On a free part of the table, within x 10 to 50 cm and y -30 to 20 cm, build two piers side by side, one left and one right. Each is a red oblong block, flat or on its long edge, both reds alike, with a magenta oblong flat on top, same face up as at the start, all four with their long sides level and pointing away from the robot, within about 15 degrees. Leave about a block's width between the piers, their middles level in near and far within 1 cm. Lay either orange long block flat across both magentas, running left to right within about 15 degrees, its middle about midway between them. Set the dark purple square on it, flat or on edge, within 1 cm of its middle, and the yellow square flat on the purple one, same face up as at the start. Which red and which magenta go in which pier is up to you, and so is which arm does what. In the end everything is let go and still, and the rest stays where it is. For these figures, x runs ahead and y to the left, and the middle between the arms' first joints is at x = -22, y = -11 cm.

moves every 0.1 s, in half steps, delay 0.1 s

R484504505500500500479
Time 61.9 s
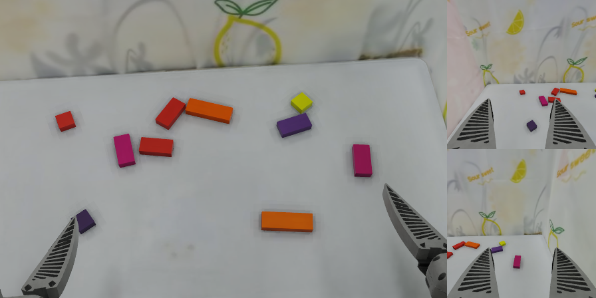C560 R567664331495535594600501505119e556616169 L431666318489537592599504510119e448611156

R467508507500500500479
R422520517498498500469
R385530526496496500480
R369530535496492498469
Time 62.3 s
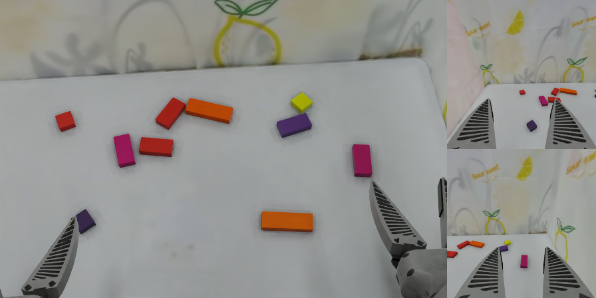C560 R556667333495536593600501505080e556618170 L431666318489537592599504510119e448611156

R368530541496490498481
R368532545496486498492
R368534547494482497500
R369536551494476497500
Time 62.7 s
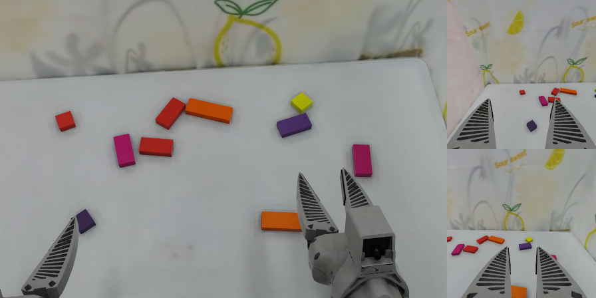C560 R529675340487540591599500514053e554632180 L431666318489537592599504510119e448611156

R371536555494472499500
R369538557492464497500
R370538561492458495500
R376540568494448496500
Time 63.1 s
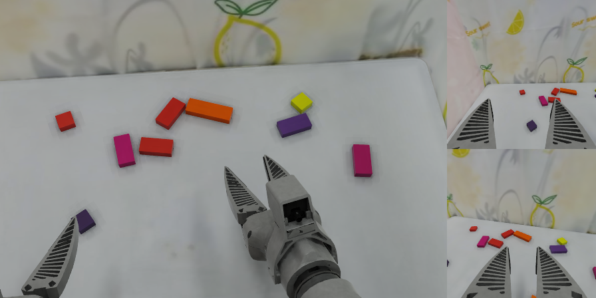C560 R502684349468547583593501535054e552649199 L431666318489537592599504510119e448611156

R381544572492438495500
R403544574495430492500
R421540578497426490500
R447538580501426490500
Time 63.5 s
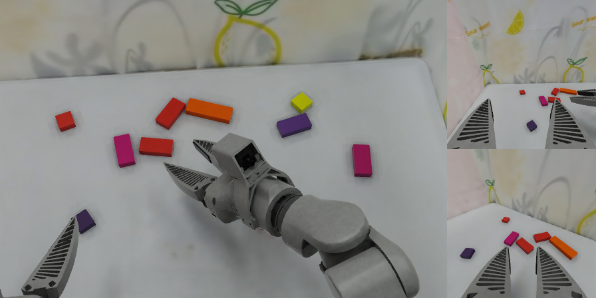C560 R477696360436553556567503574054e559662235 L431666318489537592599504510119e448611156

R463534581503428490500
R478530570505434492500
R488518567504440494500
R496506550504460496500
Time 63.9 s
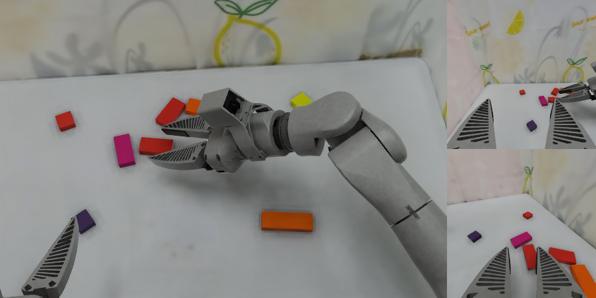C560 R468705370420557518523502597054e568657274 L431666318489537592599504510119e448611156

R499492538504480498500
R495492514502492500500
R496494504
R496498498
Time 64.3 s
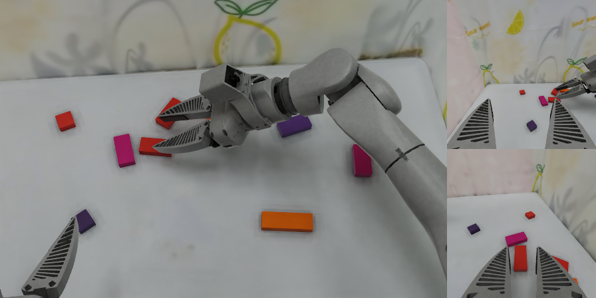C560 R468705376419558509510500599054e565649288 L431666318489537592599504510119e448611156

R496500496
R496498496
R496498496
R496498498
R498498498
hold
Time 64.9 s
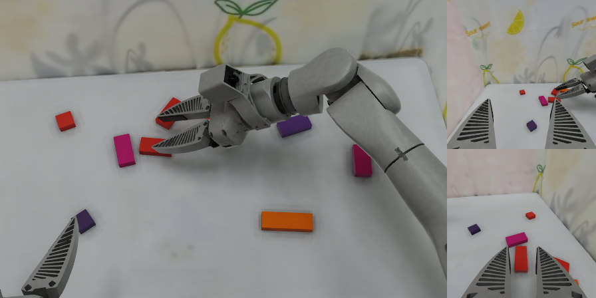C560 R468705376419557508510500600054e565649288 L431666318489537592599504510119e448611156

hold
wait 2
R486522499
R472544500 L500500500500500498500
R474548502
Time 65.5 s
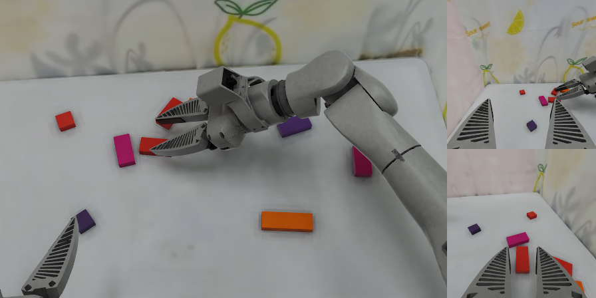C560 R466708375418557507509500600054e564649288 L431666318489537592599504510119e448611156

R482542504 L500500500500500496500
R492526505
R497510506 L500500500500500496500e488498499
R499502506500500500494 L505506510501502494479e483514507
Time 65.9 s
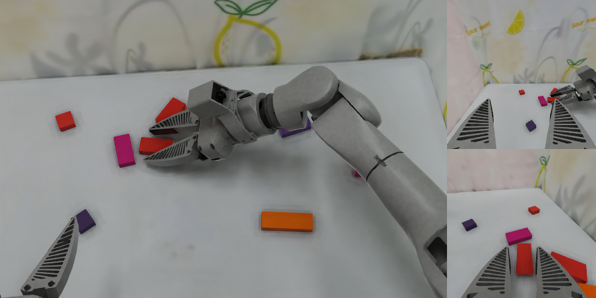C560 R463715374418557507509501600054e559649289 L431666318490537593599502510119e447612157

R501502506500500500494 L512512521498504496479
R500500504502500500469 L528526551496508498469
R498500502502500500473 L540536576496514498480
R500486500500500500489 L544540592496520500469
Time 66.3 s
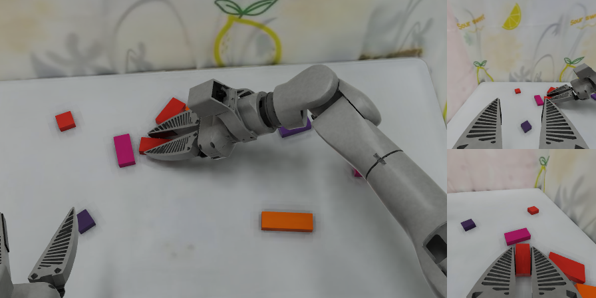C560 R463714375418557507509500600030e559649289 L434671324494539592600500507080e443621162

R502472500500500498492 L548538596496524500480
R507456507500524498492 L548536596494526499491
R511450515500548500492e537548419 L546536596494526501500
R526480502498562500490e520558385 L546536596494528501500
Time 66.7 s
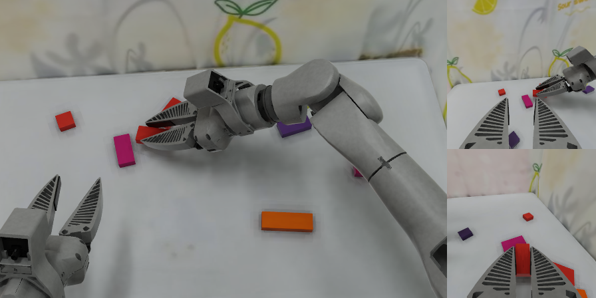C560 R462706378420557517520499598029e561652283 L444680342509544589600500491053e432641181

R538504497496568500490 L550536597492528501500
R552518484496570502490 L546536596492528503500
R556516475496570504490 L544536596492530503500
R573518462496570502490 L542536596494528503500
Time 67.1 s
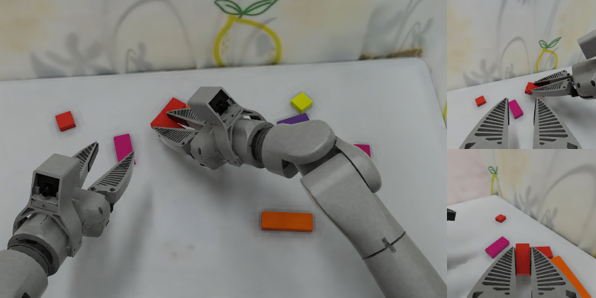C560 R472704380437556553563498577029e558661258 L454690359525550583596500471053e420651206

R582516453496570504490 L540536596494526503500
R596520438496570504490 L540534596494524503500
R603522426496572504490 L538530600496522504500
R591530423496562504490 L532526593498516502500
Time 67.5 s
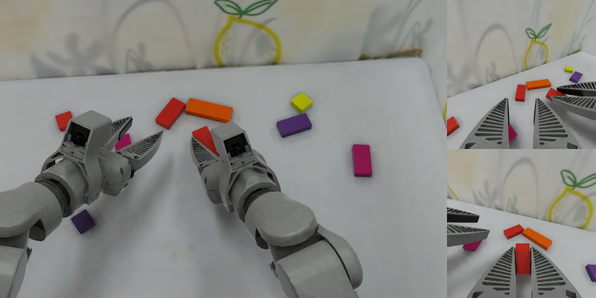C560 R491706372470556577593498537029e543659229 L464700376539556573589499454053e412652232

R581538427496552504490 L525522586500512502500
R548538456498528502490e498482456 L513512557500506502500
R514534479498510502490e523508492 L505500537
R508518499 L503498516
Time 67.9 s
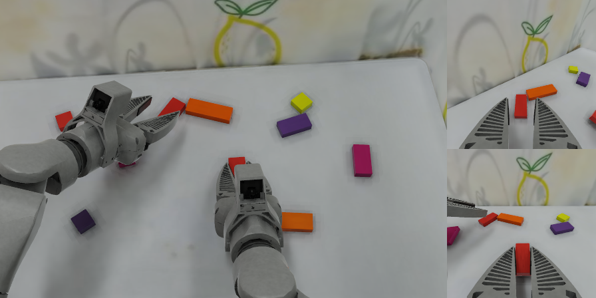C560 R503712361492557582600501509029e535651212 L469705389543558570585500448053e412650248

R502504504 L501498506
hold
hold
hold
